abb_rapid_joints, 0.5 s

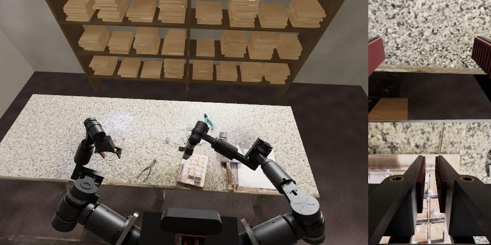R joints -29 88 54 -76 40 97 -13, 440 39 70, 18 15 -97, 97 -17 16, 11. L joints 51 71 -96 -112 -48 143 -50, 366 480 151, -3 2 -100, 4 -100 -2, 86. Camera -91 16 1249, 56 3 -83, 6 -100 0
T_ROB_R: MoveAbsJ [-28.9,87.8,54.1,-75.7,40.0,96.6,-13.2], vmax, fine, tool0;
T_ROB_R: g_MoveTo 10.8;
T_ROB_L: MoveAbsJ [51.2,70.7,-96.0,-112.1,-48.3,143.2,-50.0], vmax, fine, tool0;
T_ROB_L: g_MoveTo 85.6;

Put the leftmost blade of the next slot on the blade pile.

T_ROB_R: MoveAbsJ [-32.9,84.9,48.8,-95.6,52.5,113.1,5.5], vmax, fine, tool0;
T_ROB_R: g_MoveTo 11.0;
